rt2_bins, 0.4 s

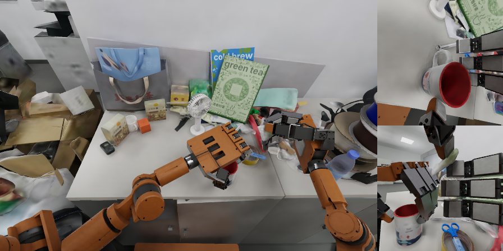R 489 -248 234, 5 100 -3, -59 5 81, 11, tips -134 -61 123, -116 -78 115, -87 -99 113, -67 -125 102. L 418 -136 81, 4 3 -100, 97 -25 3, 52, tips -131 54 134, -160 130 125, -128 151 126, -92 164 116. Base. Head 0 46. Camera 85 1 656, 69 0 -72, 1 -100 1

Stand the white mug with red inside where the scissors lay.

0 128 128 128 128 128 128 233 128 128 128 128 128 128 128 128 128 128 128 128 129 129 125 129 128 128 82 127 126 129 119 137 131 113 143 129 105 152 126 128 128 128 128 128
